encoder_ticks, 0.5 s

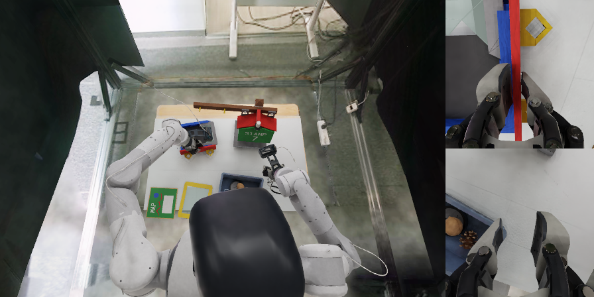R joints -87 -53 71 -127 -60 16 80, 404 -178 143, 54 20 -81, 35 -94 0, 33. L joints 18 -66 15 -50 30 -46 -23, 525 147 59, 6 -39 -92, -98 -17 1, 9. Camera 29 17 1239, 39 1 -92, 0 -100 -1
1055,1446,2854,607,1363,2231,2958,33,2255,1294,2224,1474,2388,1525,1783,9

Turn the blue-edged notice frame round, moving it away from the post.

1055,1446,2854,607,1363,2231,2958,32,2257,1334,2179,1323,2214,1804,1615,0
